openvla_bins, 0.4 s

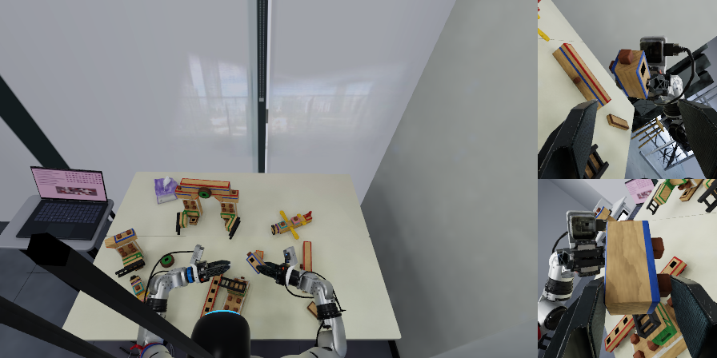R -24 292 870, -92 -23 32, 30 11 95, 43. L -138 285 858, 97 -21 16, 14 -10 -99, 61. Camera 1000, 2 -68 -73

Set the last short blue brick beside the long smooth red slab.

113 131 119 125 94 133 0 133 129 128 126 133 128 190
